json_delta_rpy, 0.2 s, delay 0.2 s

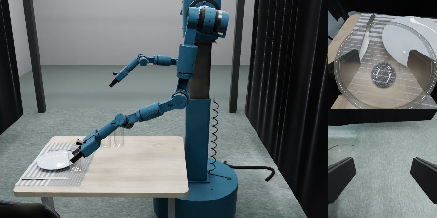R 587 -416 199, 73 -2 -68, -4 -100 -1, 72. L 636 485 83, 78 12 -62, 14 -99 0, 64. Base. Camera 171 1963 875, 2 -94 -34, -100 -2 0

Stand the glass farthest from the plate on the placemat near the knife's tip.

{"left": {"position": {"x": 1.0, "y": -0.3, "z": -0.5}, "rotation": {"roll": 0.0, "pitch": -0.2, "yaw": -0.1}, "grip": 0.82}}
